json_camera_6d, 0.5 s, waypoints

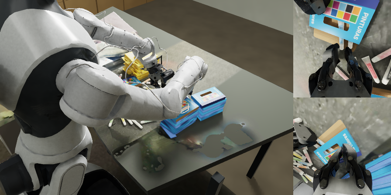R 176 -13 1235, -9 44 90, 92 39 -10, 0. L 89 -40 1283, 43 83 35, -81 53 -26, 14. Camera 844, 0 -74 -67
{"right": {"position": [0.176, -0.013, 1.235], "rotation": [0.392, -0.810, 0.435, 0.915, 0.391, -0.097], "gripper": 0.000}, "left": {"position": [0.089, -0.040, 1.283], "rotation": [0.402, 0.166, -0.901, -0.807, 0.529, -0.263], "gripper": 0.014}}

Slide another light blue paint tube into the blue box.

{"right": {"position": [0.176, -0.013, 1.234], "rotation": [0.389, -0.816, 0.428, 0.918, 0.385, -0.101], "gripper": 0.000}, "left": {"position": [0.085, -0.046, 1.288], "rotation": [0.398, 0.176, -0.900, -0.807, 0.533, -0.253], "gripper": 0.014}}
